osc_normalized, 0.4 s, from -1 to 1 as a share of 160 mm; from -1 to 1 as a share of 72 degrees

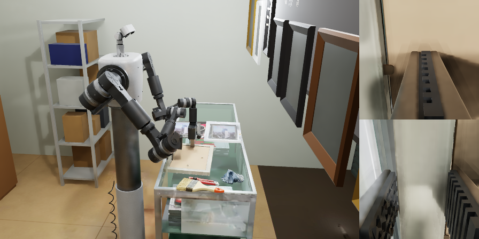R 290 -124 31, 1 0 -100, 100 -7 1, 24. L 410 57 31, 0 -5 -100, -6 -100 5, 0. Camera 511 -1779 877, -9 93 -34, 100 10 0

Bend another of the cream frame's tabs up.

[0.008, -0.010, 0.000, -0.004, 0.004, 0.001, 1.00, 0.004, 0.041, -0.003, 0.000, 0.000, 0.000, 1.00]
